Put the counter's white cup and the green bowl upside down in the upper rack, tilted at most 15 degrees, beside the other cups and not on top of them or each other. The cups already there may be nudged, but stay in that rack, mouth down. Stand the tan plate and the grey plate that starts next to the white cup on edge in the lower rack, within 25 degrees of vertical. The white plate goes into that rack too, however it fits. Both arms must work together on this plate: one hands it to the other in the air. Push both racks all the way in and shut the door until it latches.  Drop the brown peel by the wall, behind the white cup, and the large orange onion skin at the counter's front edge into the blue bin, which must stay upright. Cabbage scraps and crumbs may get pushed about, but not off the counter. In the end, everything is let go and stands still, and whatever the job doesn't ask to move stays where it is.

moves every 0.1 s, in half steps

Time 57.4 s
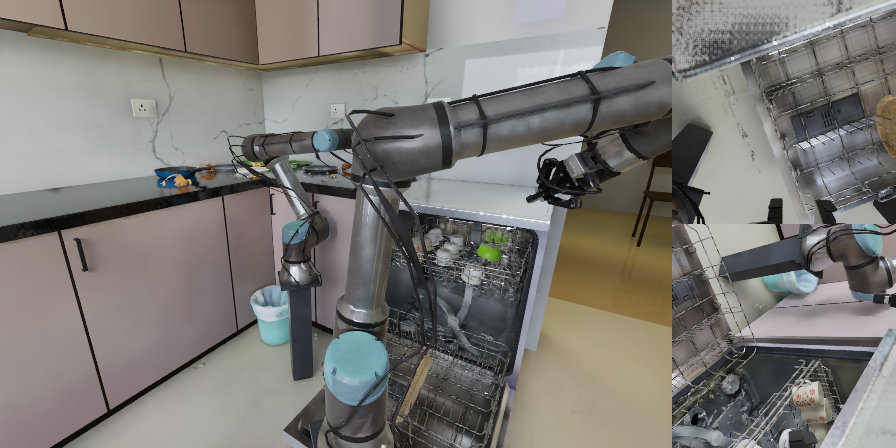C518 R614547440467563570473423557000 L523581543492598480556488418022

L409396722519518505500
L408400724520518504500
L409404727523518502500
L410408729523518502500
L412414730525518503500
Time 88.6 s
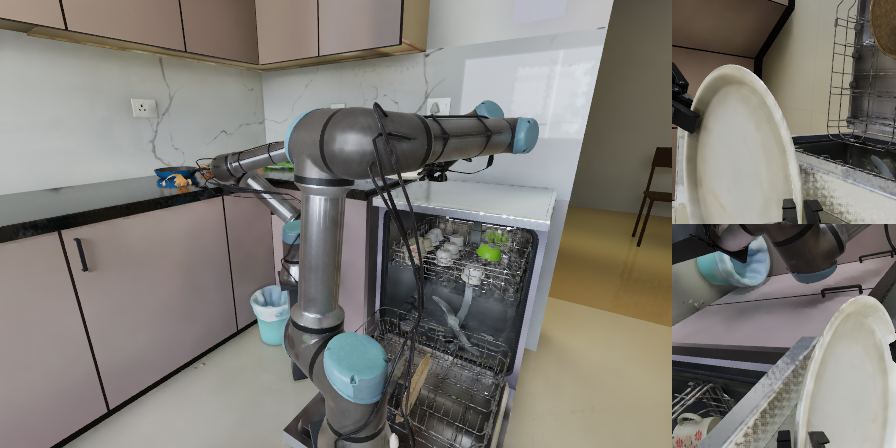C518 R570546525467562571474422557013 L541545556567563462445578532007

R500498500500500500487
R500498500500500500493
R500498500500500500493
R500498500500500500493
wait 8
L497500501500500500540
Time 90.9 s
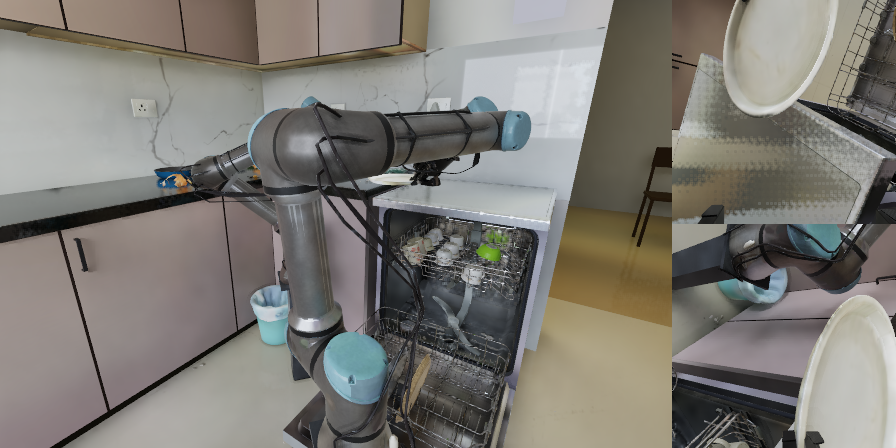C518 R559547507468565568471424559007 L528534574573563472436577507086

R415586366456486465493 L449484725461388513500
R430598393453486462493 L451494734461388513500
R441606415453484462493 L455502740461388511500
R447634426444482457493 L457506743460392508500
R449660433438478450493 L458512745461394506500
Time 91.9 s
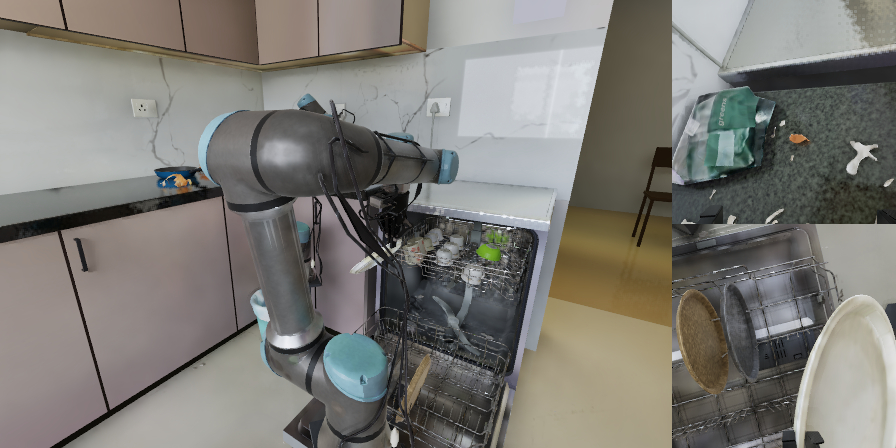C518 R539595480503600508434496575007 L515535648564571528479552417087

R452730442423468433493 L460526744460400497500
R458722449429470436493 L462530745460400497500
R461714457433470440493 L463534743461400495500
R467698468447474449493 L466540742461400495500
R473686476458478460493 L466546742462398494500
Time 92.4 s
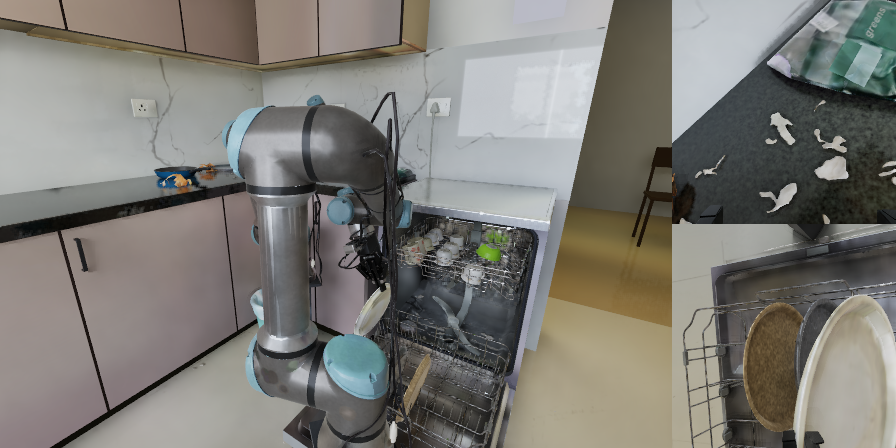C518 R533628473534591476429542557007 L510540684546578541526533409087

R477670487470484471493 L470554731462400494500
R481658493479490481493 L474562720464402492500
R486634497487494489493 L481568690466410493500
R490614498494498493493 L487572665470416495500
R492578499 L493568628474430496500
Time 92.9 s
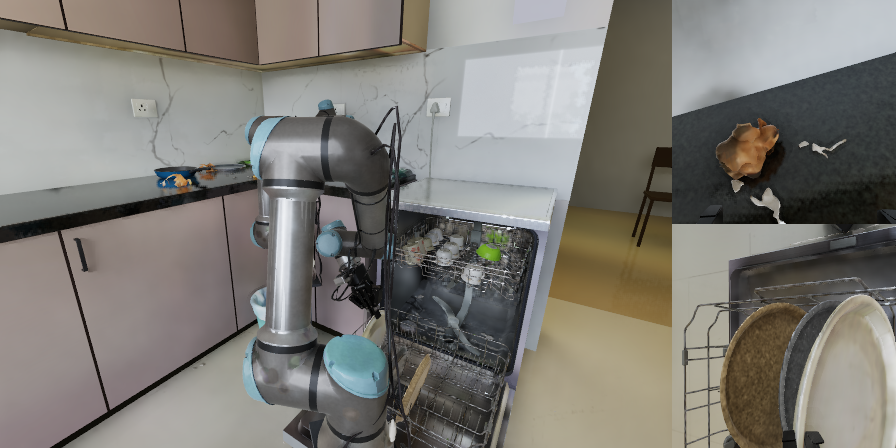C518 R530649472544584469431554549007 L507547713529585544565517426087

R496550499 L497564600478442496500
R499528497 L500548566486460497500
R499514497 L498532542490476498500
R501506498 L499518523496486500500
R501504498 L499510513498494499500
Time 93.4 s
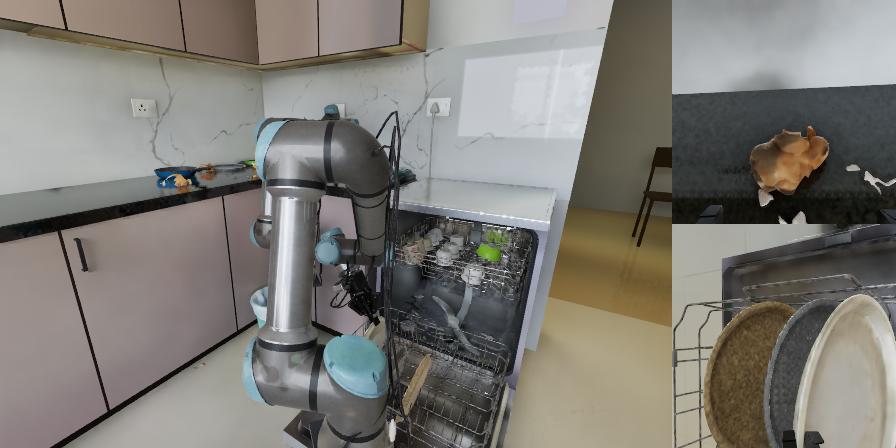C518 R530655472545584469432554549007 L507555725520588543581509442087

R501502498 L500504506
L499502504
hold
hold
hold
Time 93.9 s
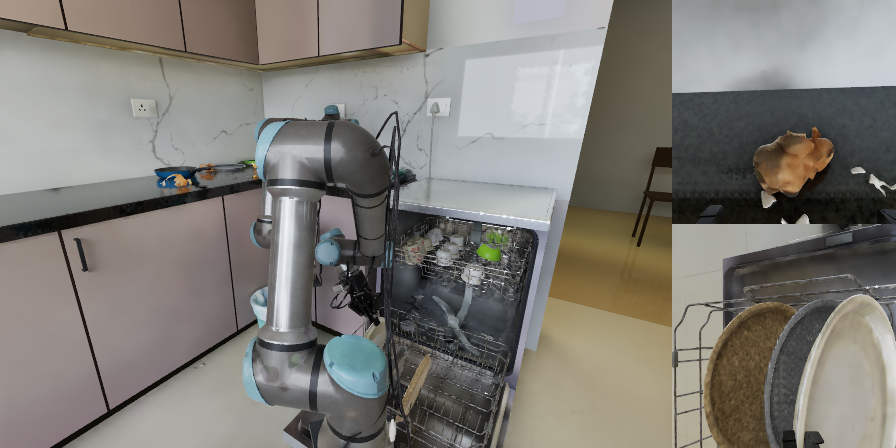C518 R530655472545584468432555548007 L506556725520588543582509443087

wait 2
R496518500 L512510518
R493538502 L522520537
R490560503498498499493 L527534547
R490574505 L529542552
R490584505 L527550547
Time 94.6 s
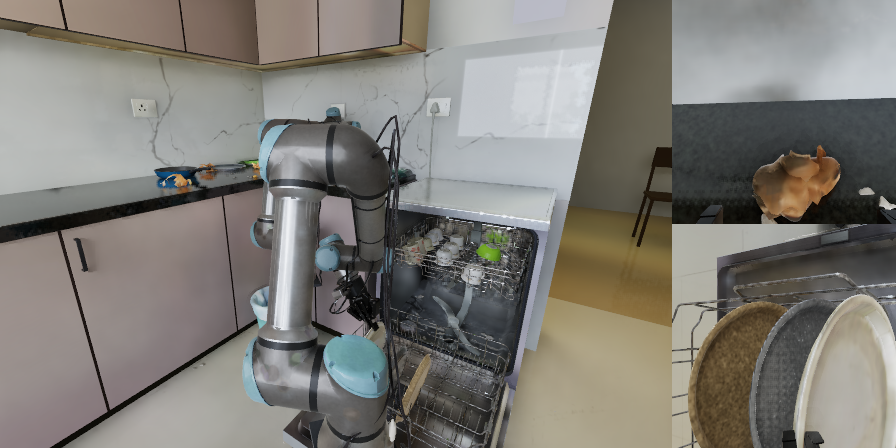C518 R529661473545583468432555548007 L509559730520588543582509443087

R491588505 L524556542
R491588505 L520556536
R491586505 L516554530
R494576504 L512542520
R494566504 L508530512
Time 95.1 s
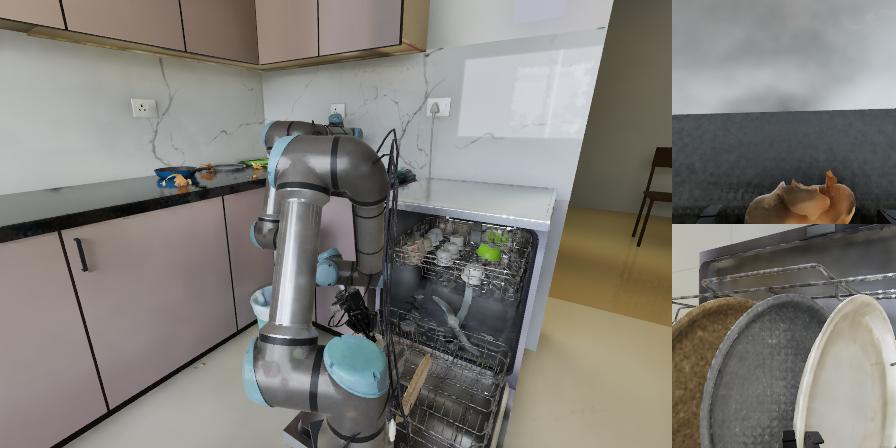C518 R528674473545583468432555547007 L512566736520588543582509443087

R495556502 L504518506
R495548502 L503510503
R495534502 L502506501
R497522501
R497512501
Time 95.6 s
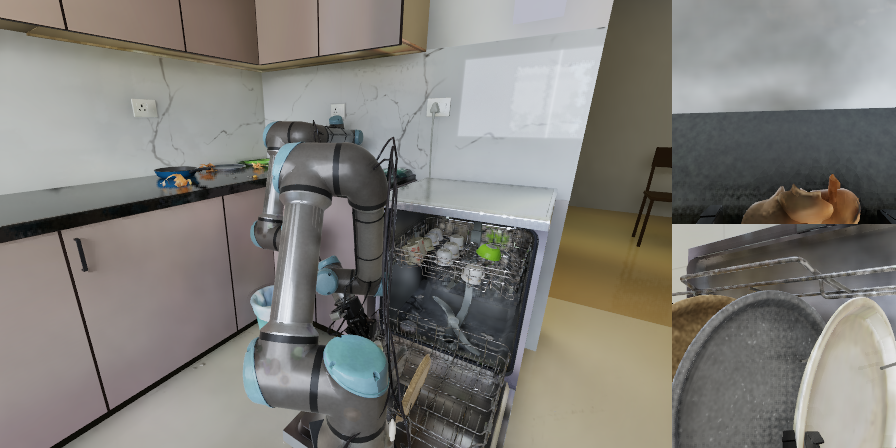C518 R527680473546583468432556547007 L512568737520588543581509443087

R499506502
R499504502
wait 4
L498496499
L498496499
hold
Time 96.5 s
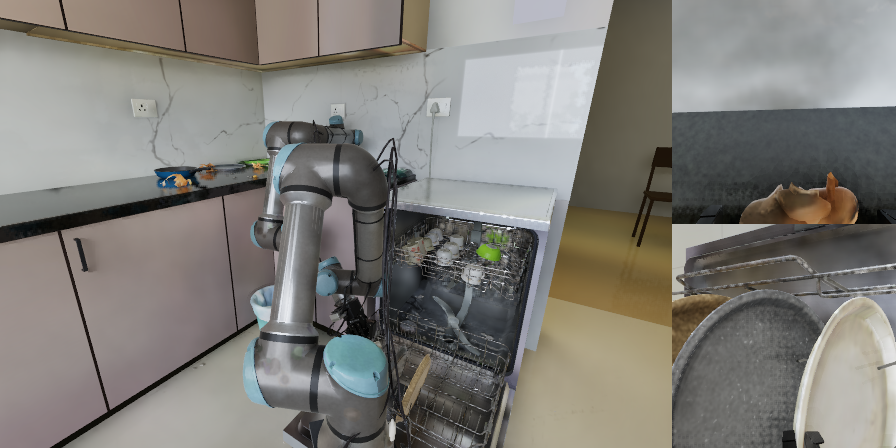C518 R527681474545583468431555547007 L512568736520588543581509443087

hold
hold
hold
hold
R500498500500500500515 L500502500499500502460
R497496501500500500515 L500500500499500502460
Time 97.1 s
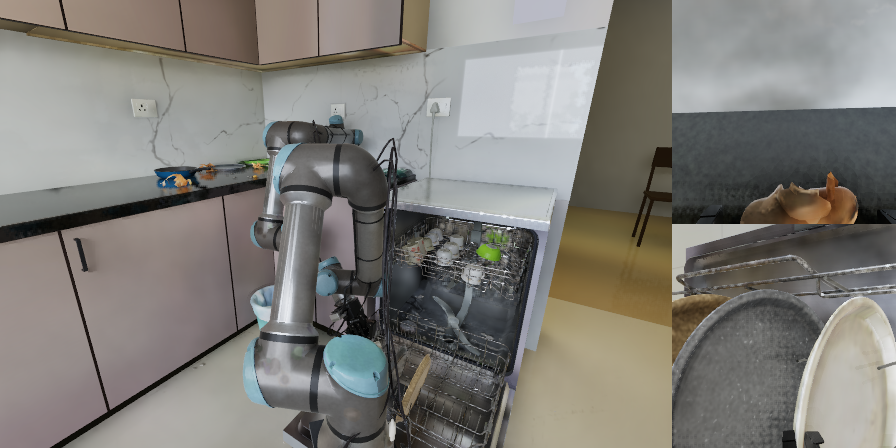C518 R527681474545583468431555547007 L512568736520588543581509443087

R486476508500500500515 L500500500499500502460
R476454517500500500515
R470424523500500500512 L502500501500500500460
R467398524 L502500501500500500460
R471382514 L500502500498500499460
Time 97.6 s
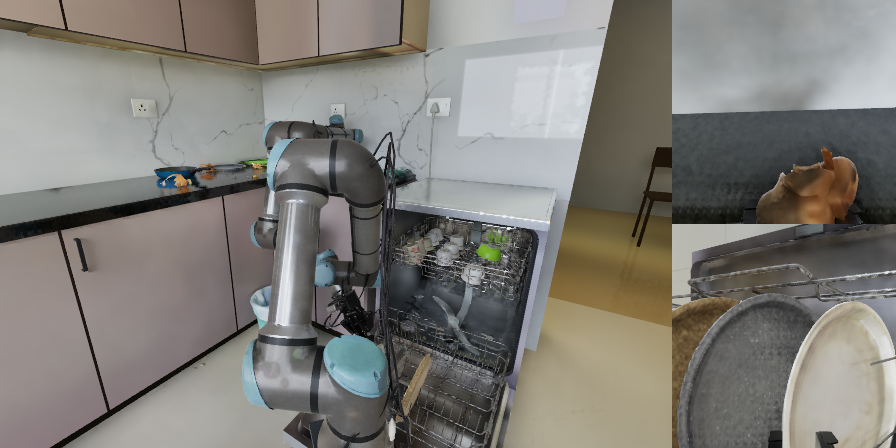C518 R524673476545583468431556547022 L512567736520588543581510443043

R478372506 L500502500498500499460
R483394476 L496482494498500499461
R489418451503500499500 L492460488500500500470
R493460407503498497500 L482430474500500500470
R495494369 L472404461501500498470
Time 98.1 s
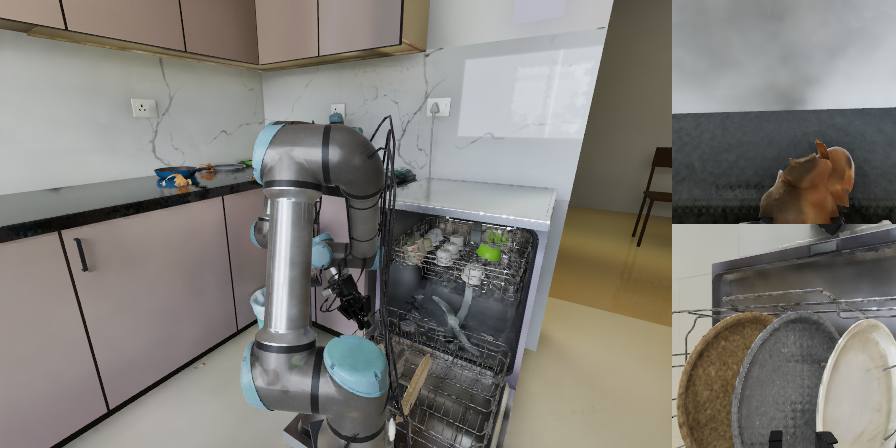C518 R521659472546583469432555547022 L511564735519589542581509443030

R497520342502496494500 L465390452
R498536323502496494500 L463388447
R499546315503496493500 L465400452
R501552311505496493500 L468412455
R501568327504496495500 L477436470
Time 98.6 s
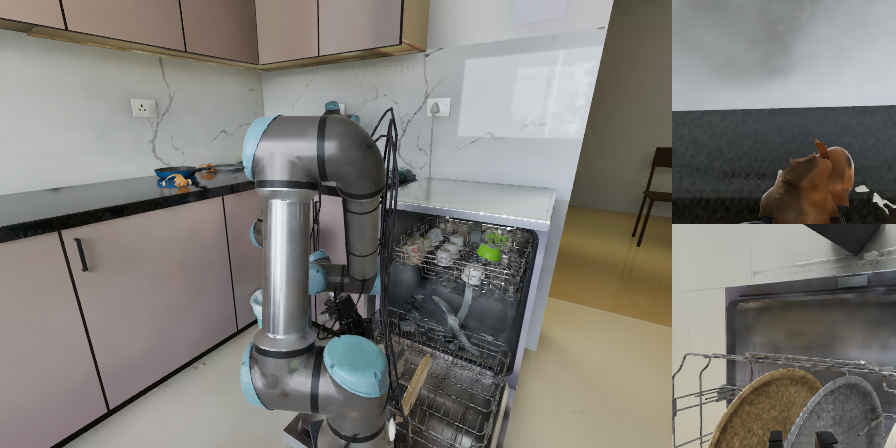C518 R521664446549582471432557547022 L507550728520589542581509443030

R500584345504496495500 L485456479
R501608382 L492472488
R500626412 L494484493
R500634444 L497488497
R499636465 L497490497
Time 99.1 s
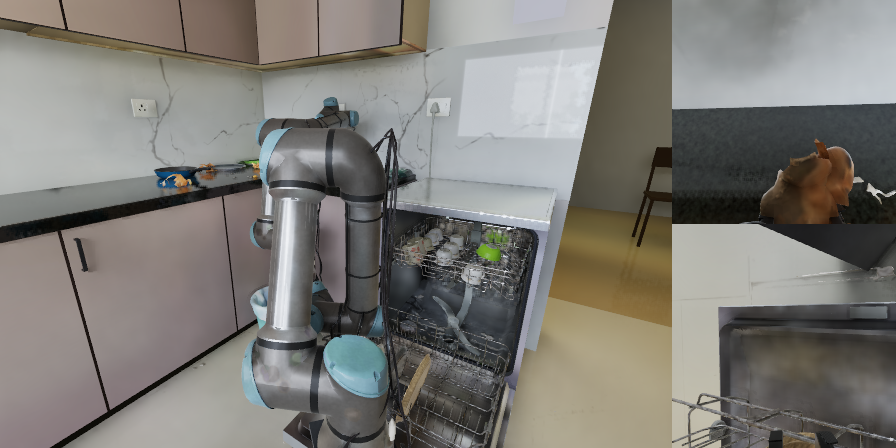C518 R521680430551582473433557547022 L505546726520589542581509443030

R499622480 L498492499
R499606487 L498494499
R499574491
R500548496
R501526498
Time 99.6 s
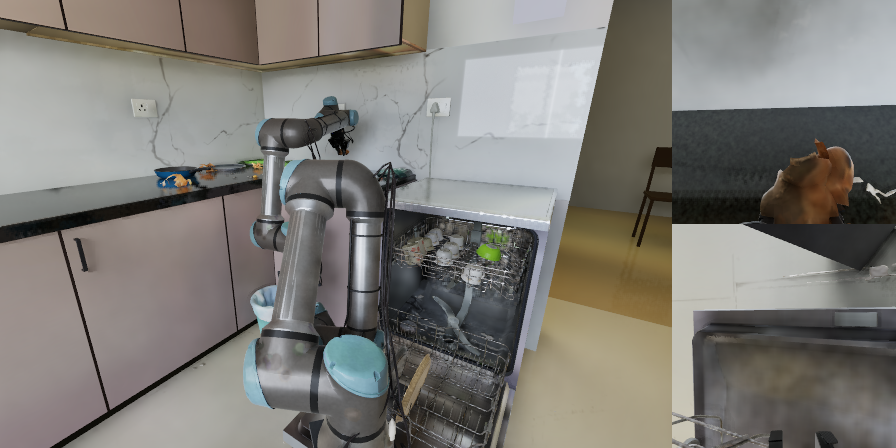C518 R521694428551582473433557547022 L505545726520588542581509443030

R501514498
R501506498
hold
hold
hold
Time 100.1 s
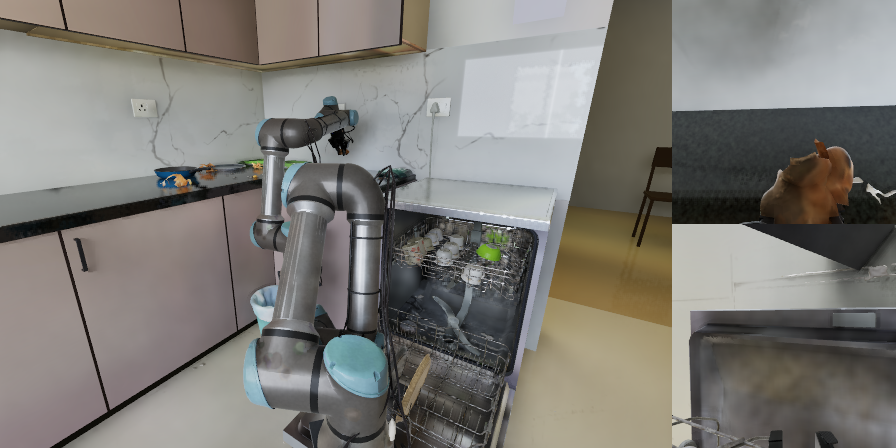C518 R521696428551582473433557547022 L505545726520588542581509443030

hold
hold
R509500514500500500478 L480502475497496501490
R518500526500500500478 L460502448496494500490
R527500541500500500478 L426500404491490501490
R534498550 L396498369489488500490
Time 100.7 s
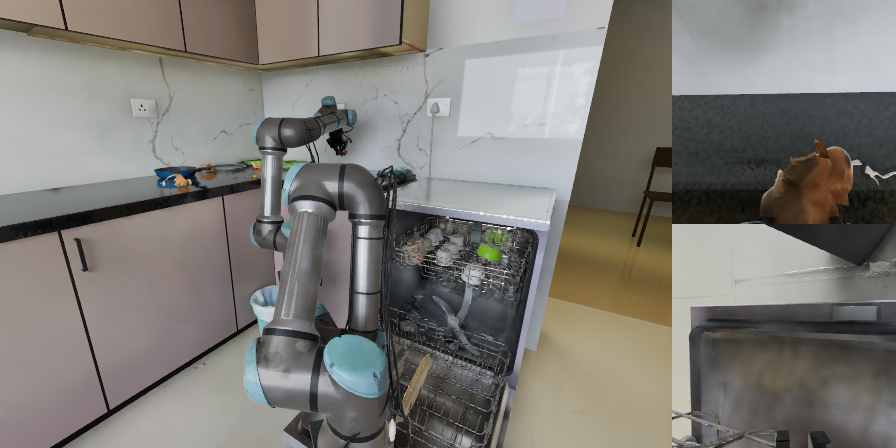C518 R523696430551582473433557547007 L501545721519589541583508444029

R551500574506498500486 L373498341487486499490
R564500594513494501500 L360498325487484499490
R581500622521492502500 L352500313488482497490
R595502640527490502500 L350502308488482497490
R603502654532488502500 L348504305488480497490
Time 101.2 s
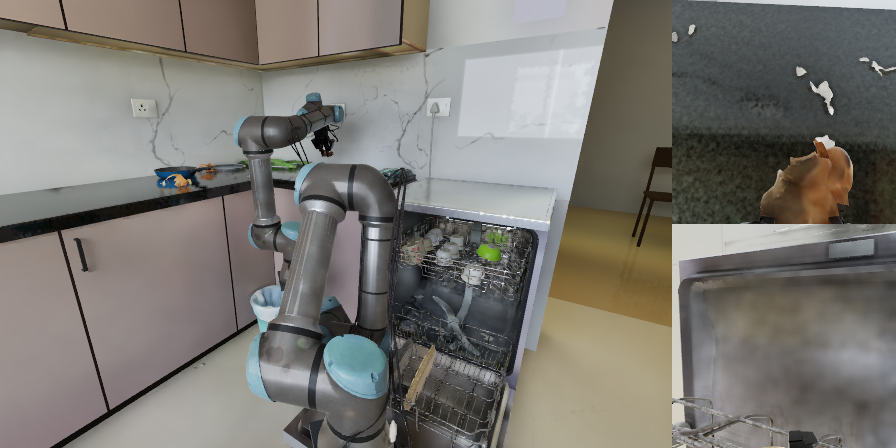C518 R533696445551584480431553549000 L480545696517591537587504451029

R609504661533486502500 L348506305488480497490
R614502665533486502500 L348512305488480497490
R615502667533486502500 L348516305490480498490
R615502667534486500500 L348524305490480498490
R615502667534486500500 L350530306492478499490
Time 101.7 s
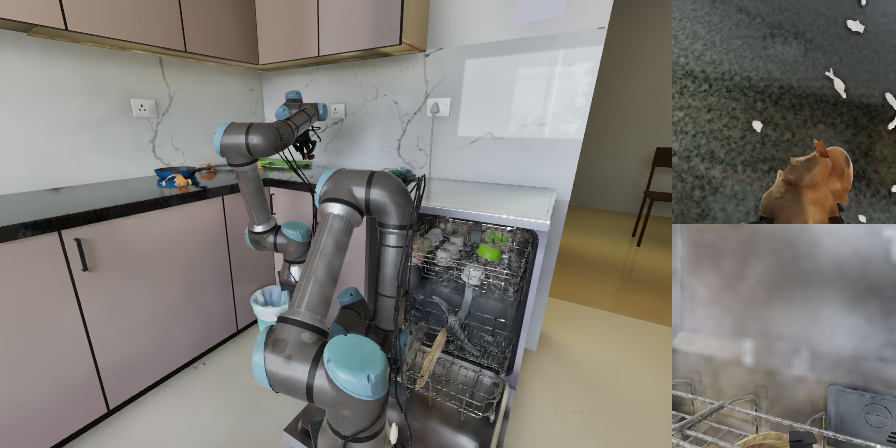C518 R549697469550586498427544552000 L457546667514593534592501460029

R615502667534488500500 L352544307491476501490
R615502667534488500500 L353554310491476501490
R615500667533490502500 L362584319489474500490
R614500669533490502500 L369608331489474500490
R614500669533490502500 L386646357487474499490
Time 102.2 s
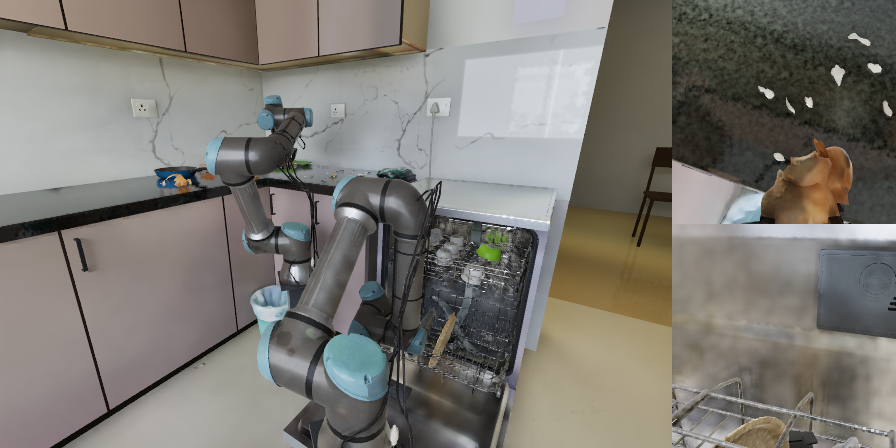C518 R566697494549586516423534554000 L436556640510595531596499472029

R614500669534492500500 L401676380486474499490
R612500668534492500500 L422702409486474497490
R613498667532492500500 L439718431486474497490
R607498660532492502500 L452730451486476497490
R602498651530492501500 L463736464486478497490
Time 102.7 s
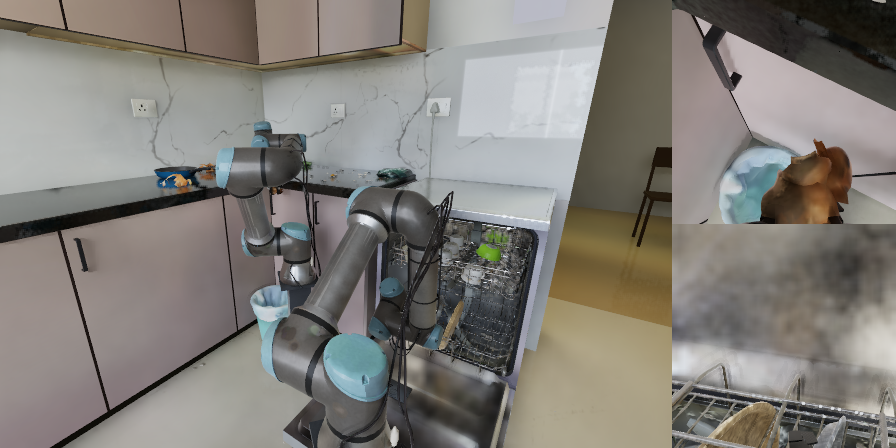C518 R583698518548582532421524556000 L424585627507597525599497485029

R587498629525494501500 L471742476487478495490
R573498610521496502500 L477744482487478495490
R555500584515496500500 L484746487487478495490
R542500564511498500500 L487746490486478497490
R531500547507498498500 L490746492486480497490
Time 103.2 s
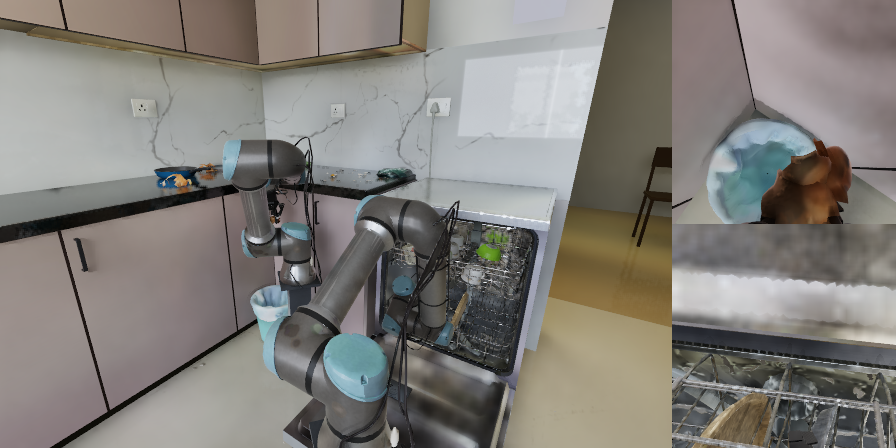C518 R593698534547578542419518556000 L420621625507598519600494497028

R526500538 L492746493486480499490
R520500531 L494746493486480499490
R517500528503500499500 L495746491487478501490
R514500520 L497736490487480501490
R508500514 L500726489488480504490
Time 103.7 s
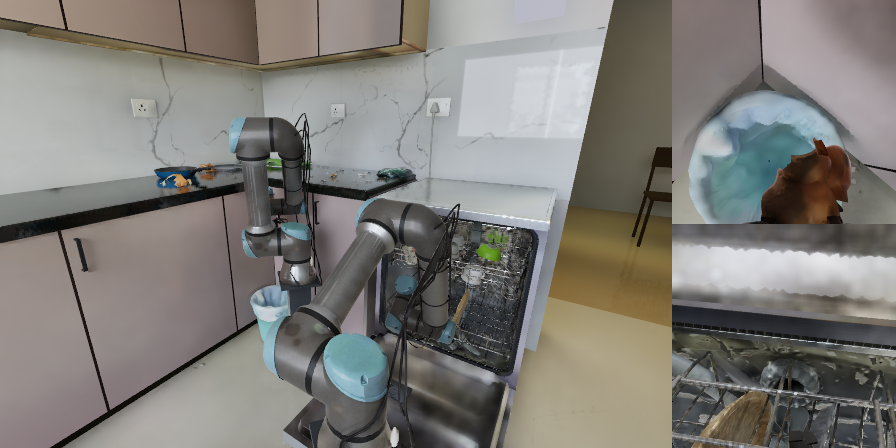C518 R596698538547577543419518556000 L419658625506599513599493508028

R505500509 L500700489490482505490
R502500505 L500680489490484505490
L500646489492486503490
L501620492495490502490
L500582494497492503490
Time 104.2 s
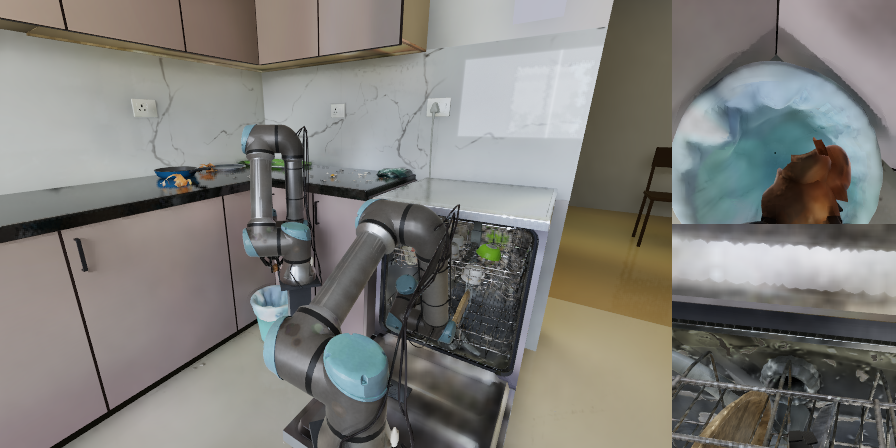C518 R597698539547577543420518557000 L419684625503600509599496516028

L500550496
L500528496
L499514497
L501506498
hold
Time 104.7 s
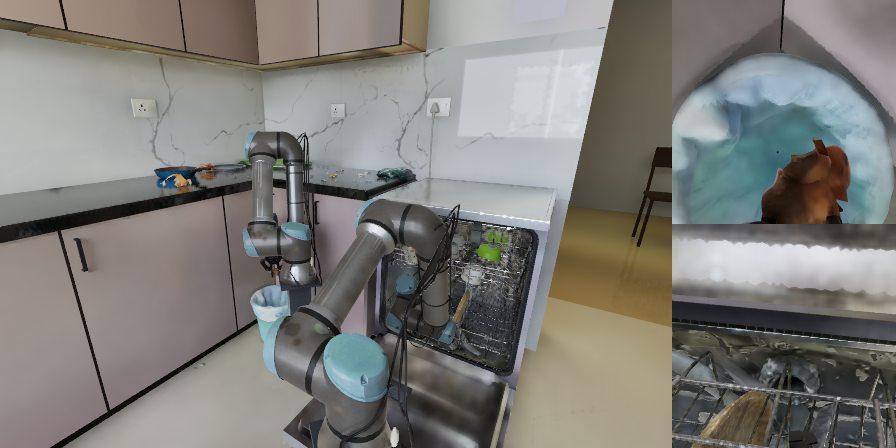C518 R597698539547577543420518557000 L419689624502600509598497518027

hold
hold
hold
hold
R480494473 L500498500501502498540
R463488447 L500498500501502498540
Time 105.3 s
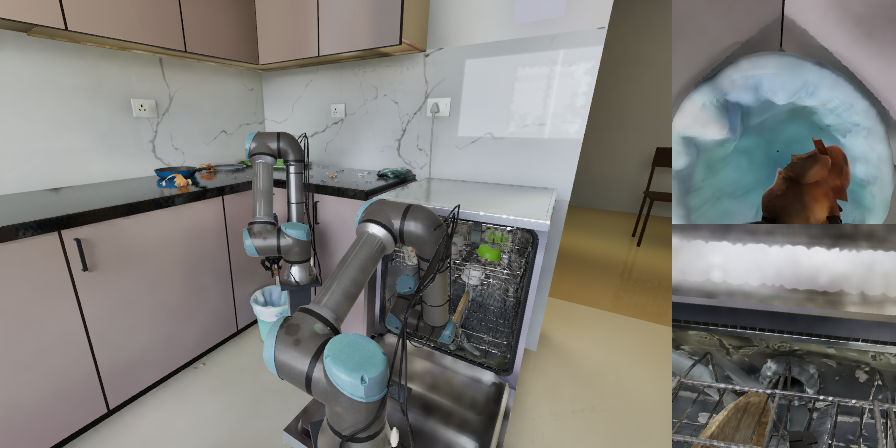C518 R596698538547577543420518557000 L419689624502600508598497518027

R447484404501504509500 L500498500501500498540
R441480372502510516500 L500496500500500500540
R456486354502518527500 L499496502500500500540
R472492345503524536500 L499496502500500500539
R501500328504532545500 L499466502500500500524
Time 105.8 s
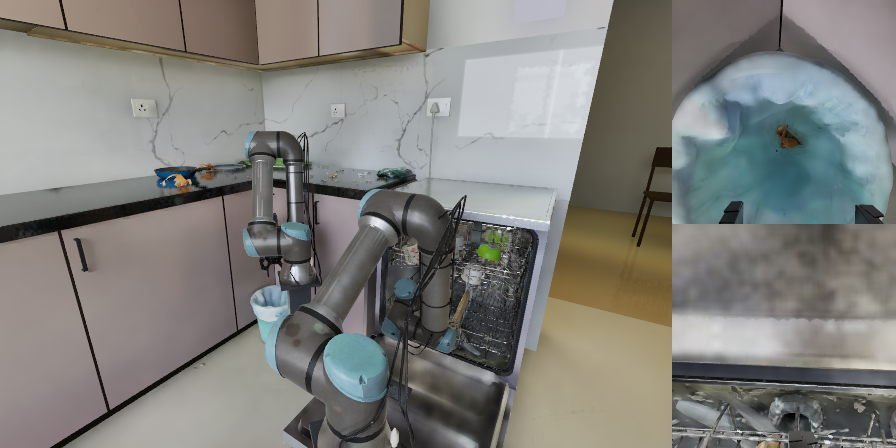C518 R589696520542581541422509561000 L419688624502600508598496517069

R522508313503538553500 L498434499500498500521
R545518296503542559500 L493382495504494501517
R560524285502544561500 L487338489506490502505
R571530281502544561500 L475306475509482504500
R578532277502544561500 L463286464511476504500
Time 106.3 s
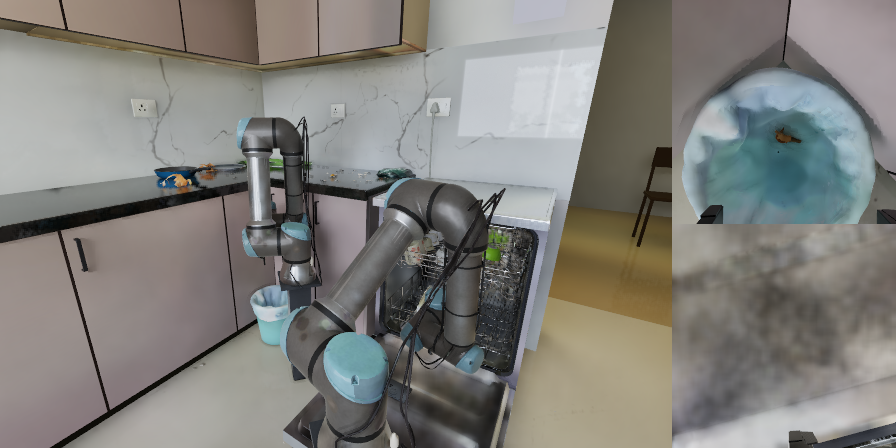C518 R597699490525591535437488577000 L418670624501599510598496521087

R582536279504544562500 L452274453515472506500
R587538278503544563500 L443270443515470506500
R586542280504544566500 L437268437516470508500
R584544279506544567500 L432268433513468510500
R581548281508546572500 L427268429513468511500
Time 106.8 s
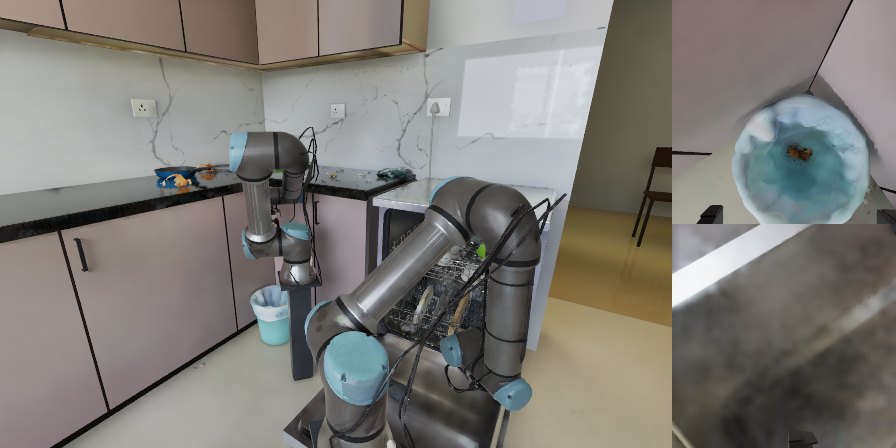C518 R609706457501594533463470588000 L409636617496598518594497535087

R580548280510546575500 L423270427511466511500
R571554279511548582500 L416272429507466509500
R563558278513550587500 L413272432503466508500
R543572281515552594500 L405274435500466504500
R522584283516552601500 L399276439497466503500
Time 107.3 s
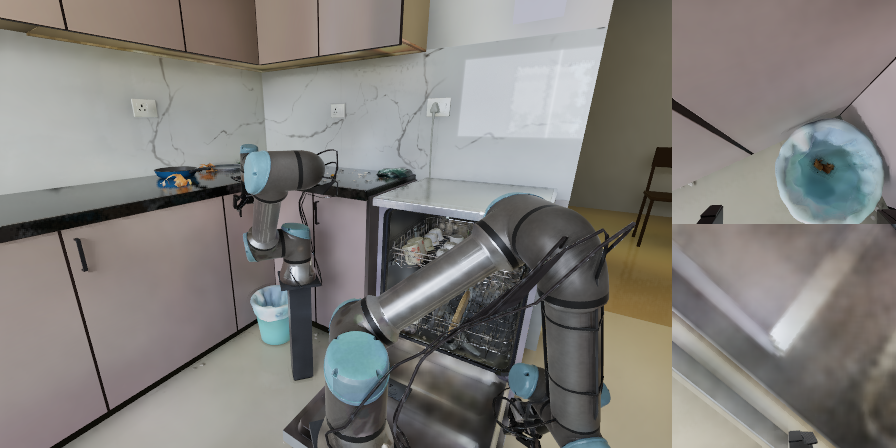C518 R620715424471586541502458591000 L397601607488597520586500551087

R495602294519552606500 L391280443496464500500
R471614304521552611500 L383286448494464500500
R447624316522552614500 L371292456493464497500
R430630327523552616500 L362298463491464494500
R421630340524550615500 L348308473491464494500
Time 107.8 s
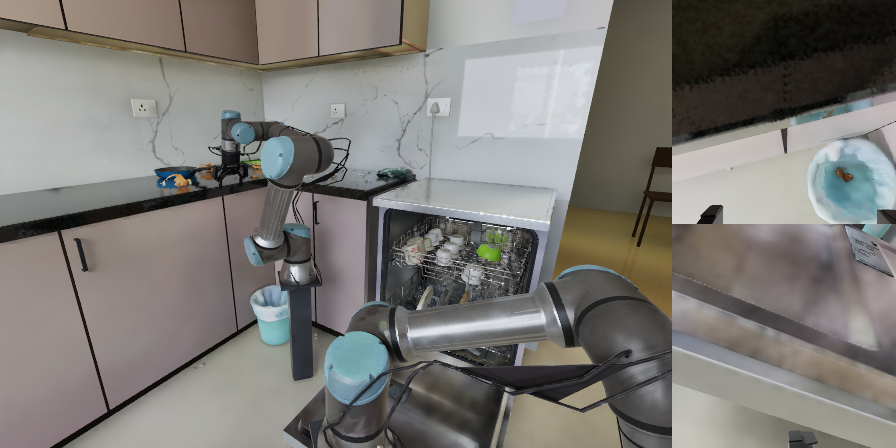C518 R617731397445559559545462581000 L381572600486598515576501565087

R415628351523548612500 L335316478490464492500
R420616370522542603500 L321328486491464490500
R424604387520538592500 L312338491491462490500
R435584408516530575500 L308356496492462488500
R446568425513524561500 L306372497492462486500
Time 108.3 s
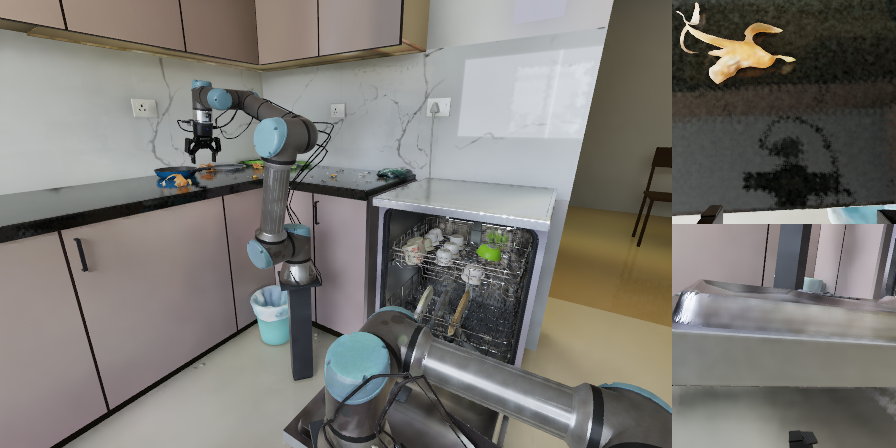C518 R605750376440517578578490562000 L353542597488599508561501579087

R462546449509516542500 L318404500491462484500
R476528469507510526500 L328432501492464482500
R487516484503506514500 L360472501490468481500
R492508493502504507500 L387504503490470481500
R495504496 L424516502493478484500
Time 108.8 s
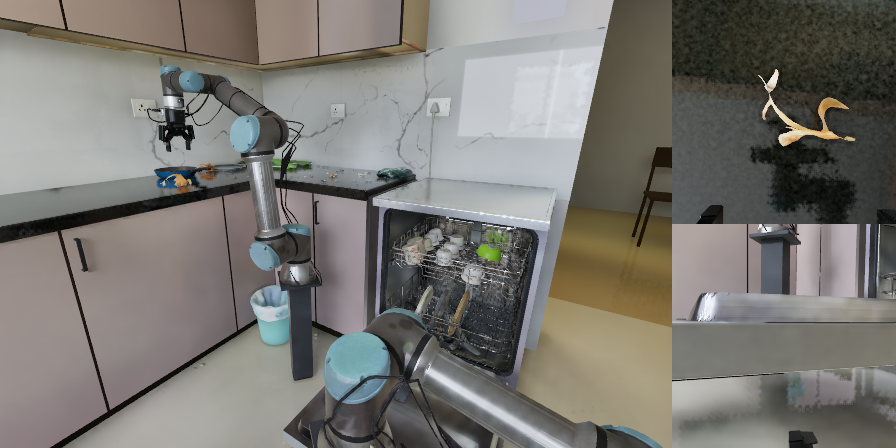C518 R601755371443506582582499558000 L330532597496600502547500589087

L452518503494486489500
L473514502496492494500
L486510503
L490508503
L492508503
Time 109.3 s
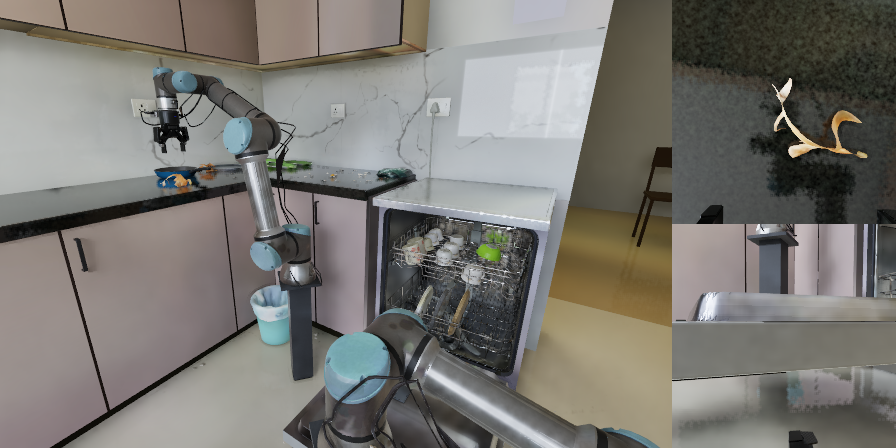C518 R601755370443505582582500557000 L326534597500600500542500591087

L495506502
L497504503
hold
hold
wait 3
R488500521 L501508503501520498500
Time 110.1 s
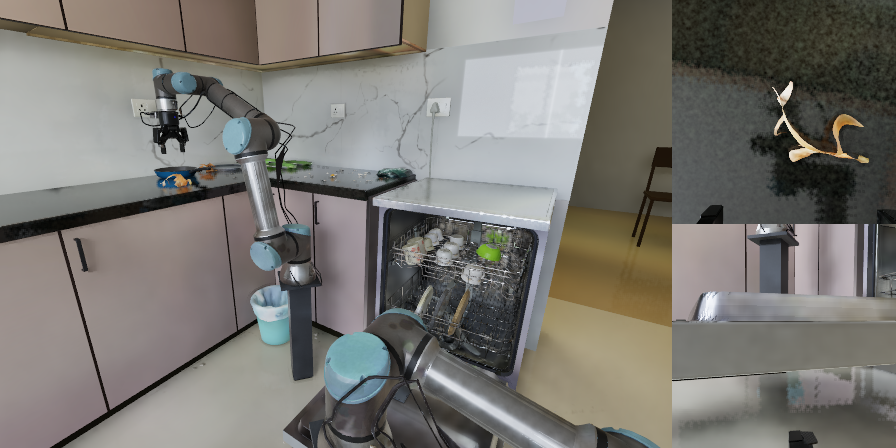C518 R601755371443505582582500557000 L325535597500600499542501591087

R471502542 L500516506501540498500
R452504569 L497528512501568498500
R437504589 L495538517500590500500
R431506600 L494544521500606500500
R428506603 L493548523502616501500
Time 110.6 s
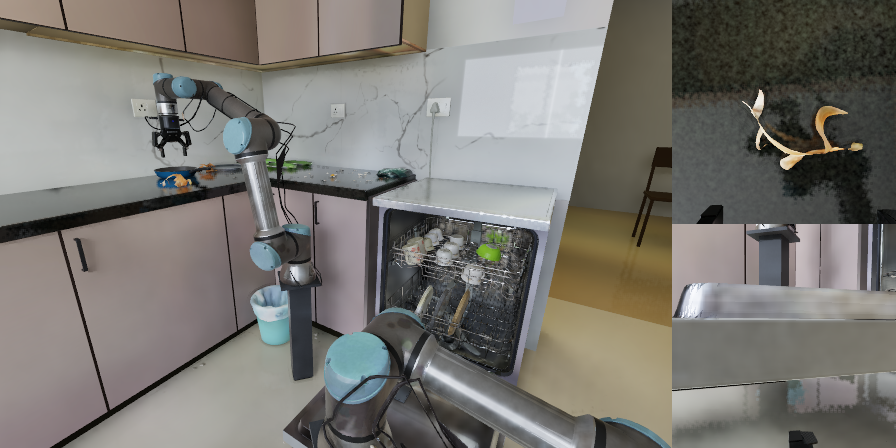C518 R595755379443505582582500557000 L325538599500600500567500575087

R436504593 L493550523500622500500
R443502581 L493550523500624500500
R458490559 L493550523500624500500
R471480540 L493550523500624500500
R482480525 L494546521500614500500
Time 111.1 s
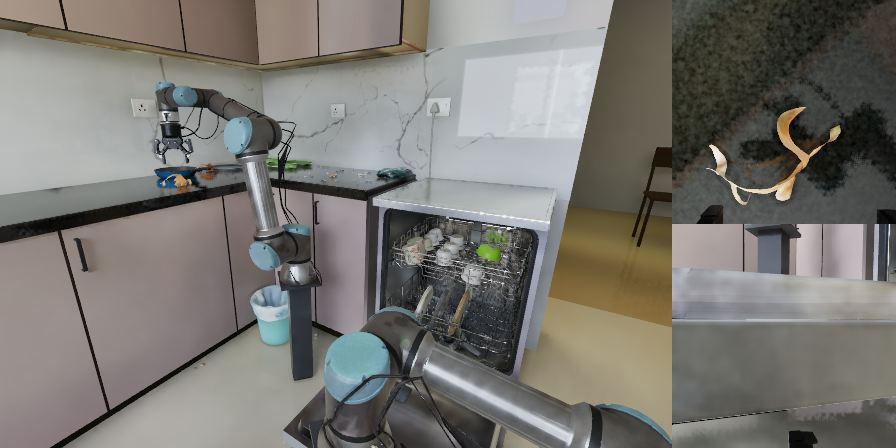C518 R587755391443506582582500557000 L323546603500600500598500520087

R490484513 L495542519500604500500
R495490507 L496534516500586500500
R499494504 L497528512500570500500
L497518507500548500500
L499510504500530500500
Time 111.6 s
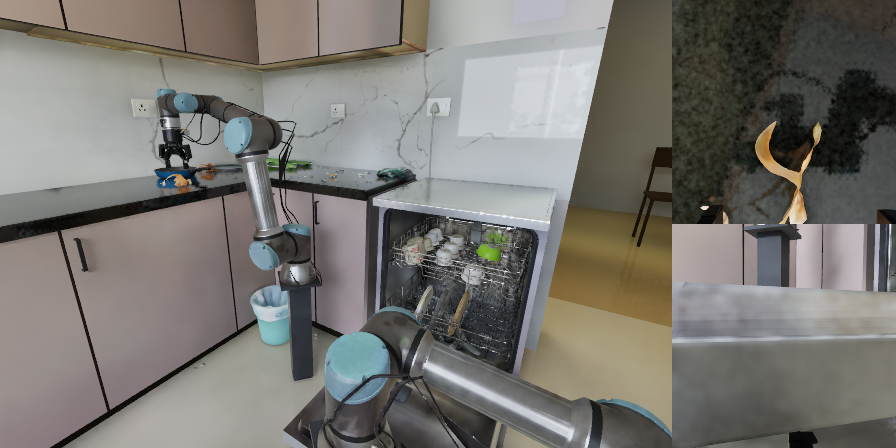C518 R585753393443506582582500557000 L323552605500600499596500473087

L499504502500516500500
L500502500500508500500
hold
hold
L500522500
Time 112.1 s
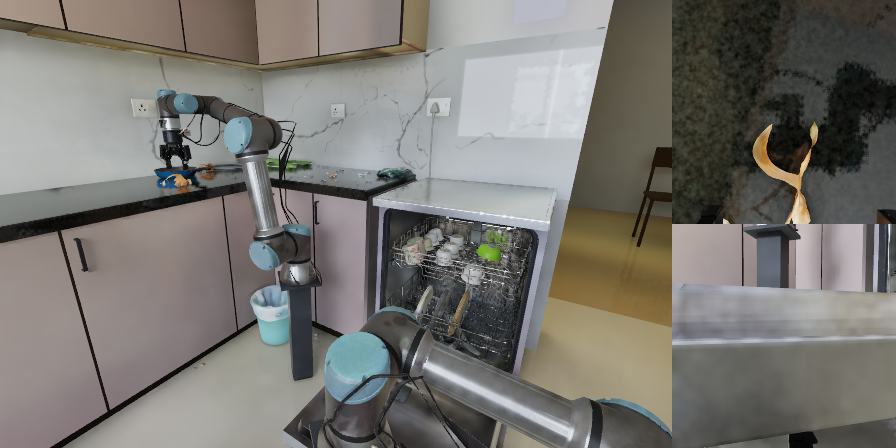C518 R585753393443505582582500557000 L322553606500600499594500466087

L500546500
L500566500
L500582500
L501578498
L503572499
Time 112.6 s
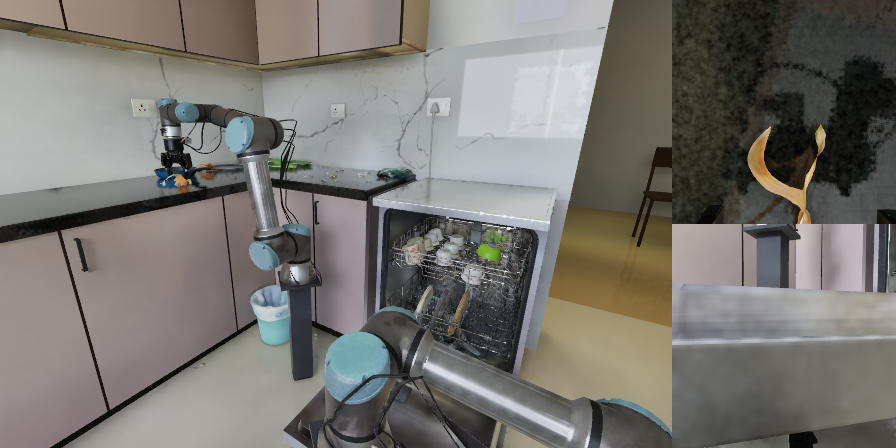C518 R585753393443505582582500557000 L322562606500600499594500466087

L503552499
L501532498
L500518500
L500508500
hold
